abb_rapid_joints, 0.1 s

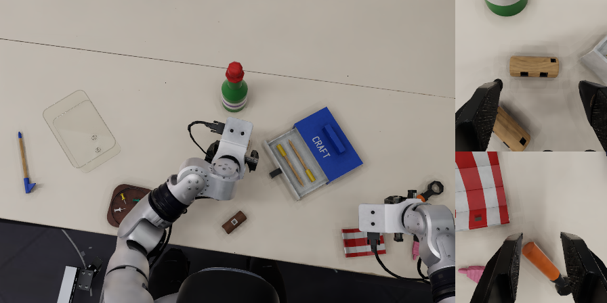R joints -36 -97 48 -6 9 -3 54, 248 -288 56, 21 11 -97, 96 15 23, 33. L joints -49 14 -29 0 -97 56 81, 336 23 46, 58 -9 -81, -14 -99 1, 65. Camera 88 7 970, 25 3 -97, 14 -99 0
T_ROB_R: MoveAbsJ [-36.0,-97.3,47.8,-5.7,9.3,-2.5,53.8], vmax, fine, tool0;
T_ROB_R: g_MoveTo 32.8;
T_ROB_L: MoveAbsJ [-48.9,14.2,-28.6,0.1,-97.0,56.2,80.5], vmax, fine, tool0;
T_ROB_L: g_MoveTo 65.3;

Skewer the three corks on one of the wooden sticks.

T_ROB_R: MoveAbsJ [-34.3,-99.6,46.4,-12.0,21.3,6.1,47.2], vmax, fine, tool0;
T_ROB_R: g_MoveTo 34.4;
T_ROB_L: g_MoveTo 66.7;
